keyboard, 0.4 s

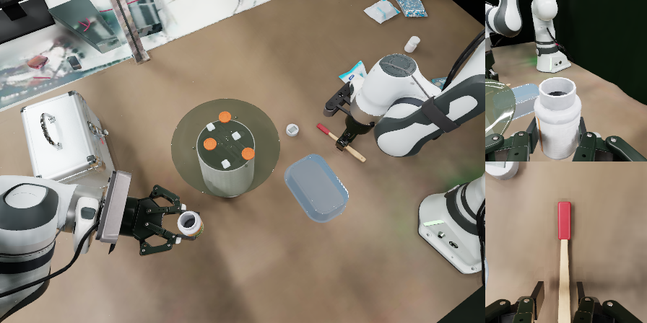R 324 853 438, 0 100 0, 70 0 72, 41. L -100 640 134, 93 36 -7, -8 0 -100, 45. Camera 880, 1 92 40, 100 -1 0

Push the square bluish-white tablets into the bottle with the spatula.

L> x39
